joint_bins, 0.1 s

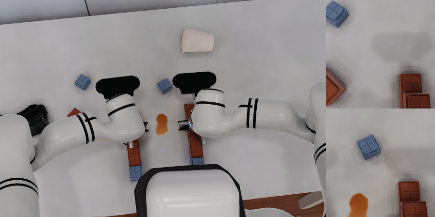R joints 57 104 -144 -81 -133 -74 258, 343 -89 46, 20 0 -98, -2 -100 0, 31. L joints -61 -105 145 74 130 70 -254, 353 78 47, 21 0 -98, -2 -100 0, 31. Camera -11 40 1162, 35 -5 -94, -13 -99 0

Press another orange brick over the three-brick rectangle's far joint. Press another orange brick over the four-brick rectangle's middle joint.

128 128 128 128 128 128 128 75 128 128 128 128 128 128 128 76
